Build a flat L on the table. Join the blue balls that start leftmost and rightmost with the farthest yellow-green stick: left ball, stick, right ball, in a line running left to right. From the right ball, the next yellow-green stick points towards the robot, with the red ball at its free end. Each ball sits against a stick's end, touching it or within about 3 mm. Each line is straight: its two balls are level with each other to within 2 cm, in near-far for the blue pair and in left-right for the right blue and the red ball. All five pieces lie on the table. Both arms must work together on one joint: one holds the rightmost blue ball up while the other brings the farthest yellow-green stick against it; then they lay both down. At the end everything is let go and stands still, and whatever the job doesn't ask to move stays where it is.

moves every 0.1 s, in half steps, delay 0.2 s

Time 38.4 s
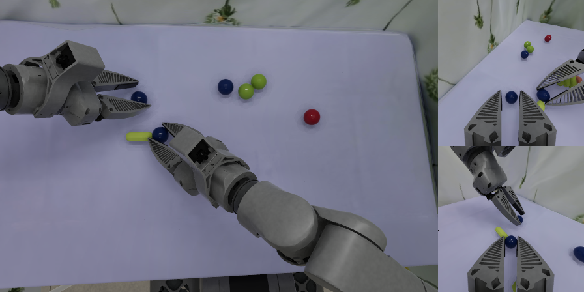C578 R467649287444565551565496576032e578600186 L459652307557578526548495412049e430539210

L502508499501500502477
L500504500501500502477
L497502499501500502490
L496500500501500502493
L496500500499500503493
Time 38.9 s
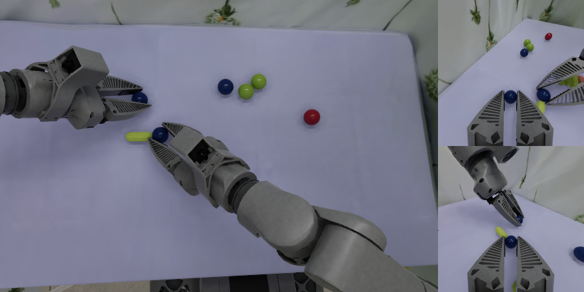C578 R467649287444565551565496576032e578600186 L460654306556578526548495412034e431540210

L497500502500500500493e508500505
hold
hold
hold
hold
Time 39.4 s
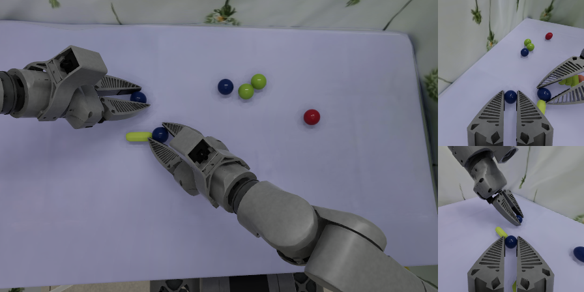C578 R467649287444565551565496576032e578600186 L459654306556579526548495412034e431540210

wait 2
L500492500
L500484500
L492474491500502500490
L485470479500506500490
L469478461501512502490
L459486445500516500490
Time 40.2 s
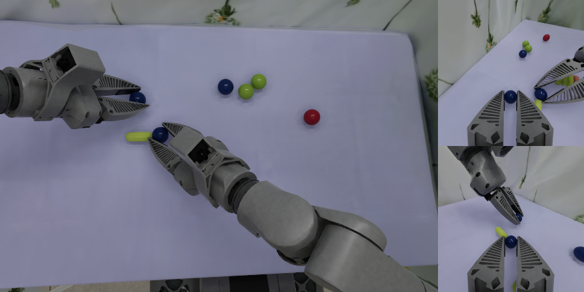C578 R467649287444565551565496576032e578600186 L458650304557579525546495411034e427537209

L473492463500510500490
L475498466500510500490
L475500459500514500490
L468504459500512500490
L479506473500506500490
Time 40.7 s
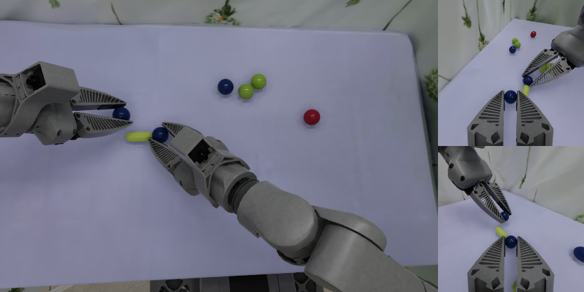C578 R467649287444565551565496576032e578600186 L451648293559579518535495407034e421535205

L485510476500506500490
L489512474500508500490
L489514474500506500490
L490512480
L497512488
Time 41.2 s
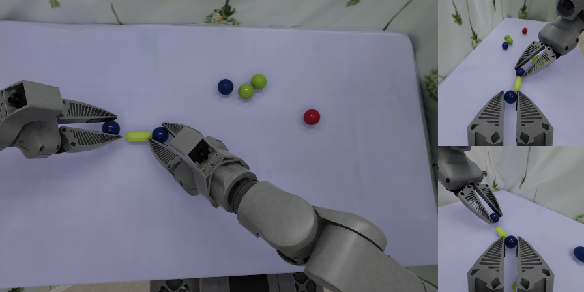C578 R467649287444565551565496576032e578600186 L447650288560579515530496405034e419536203

L503514493
L504516495500502500490
L506516494
L504510495
L503508498
